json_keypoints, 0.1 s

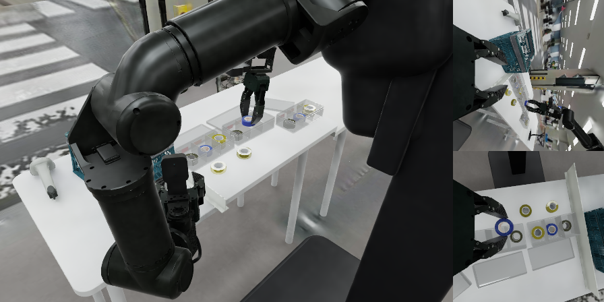R 427 -138 96, 2 18 -98, 98 -21 -1, 54. L 253 311 174, 79 -55 -26, -57 -82 1, 61. Camera -291 667 709, 59 -56 -58, -69 -72 0
{"right": {"points": [423.9, -159.6, 213.6, 390.5, -130.4, 96.1, 463.0, -146.2, 95.0]}, "left": {"points": [158.1, 377.9, 205.0, 229.9, 278.3, 174.0, 276.0, 344.4, 173.2]}}

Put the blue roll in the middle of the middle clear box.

{"right": {"points": [461.5, -200.0, 206.2, 437.2, -173.8, 87.9, 495.3, -186.7, 88.1]}, "left": {"points": [158.4, 377.7, 205.2, 230.2, 278.3, 173.9, 276.1, 344.1, 173.1]}}
